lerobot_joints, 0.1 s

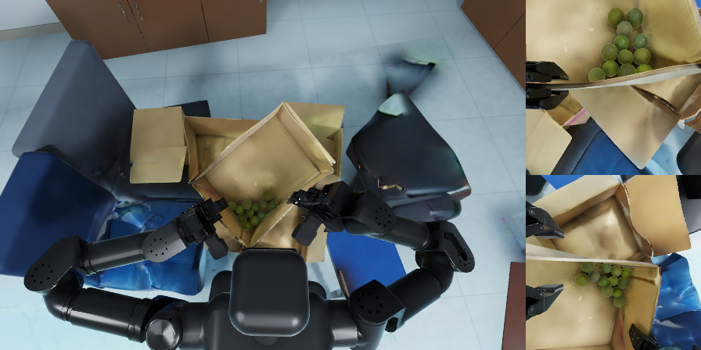R joints -56 -61 44 -146 3 22 85, 331 -103 477, 25 38 -89, 49 74 45, 59. L joints 77 103 69 -154 -29 19 -68, 362 169 403, 54 -15 -83, -34 86 -38, 13. Camera 23 6 1370, 43 0 -90, -1 -100 0
{"right_j1.pos": -55.8, "right_j2.pos": -61.3, "right_j3.pos": 43.6, "right_j4.pos": -146.2, "right_j5.pos": 2.8, "right_j6.pos": 21.6, "right_j7.pos": 85.4, "right_grip.pos": 56, "left_j1.pos": 76.6, "left_j2.pos": 102.8, "left_j3.pos": 68.6, "left_j4.pos": -154.1, "left_j5.pos": -29.4, "left_j6.pos": 19.4, "left_j7.pos": -68.4, "left_grip.pos": 12}

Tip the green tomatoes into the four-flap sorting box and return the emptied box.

{"right_j1.pos": -55.8, "right_j2.pos": -61.3, "right_j3.pos": 43.6, "right_j4.pos": -146.2, "right_j5.pos": 2.8, "right_j6.pos": 21.6, "right_j7.pos": 85.4, "right_grip.pos": 55, "left_j1.pos": 76.5, "left_j2.pos": 102.8, "left_j3.pos": 68.7, "left_j4.pos": -154.3, "left_j5.pos": -29.5, "left_j6.pos": 19.6, "left_j7.pos": -68.3, "left_grip.pos": 0}
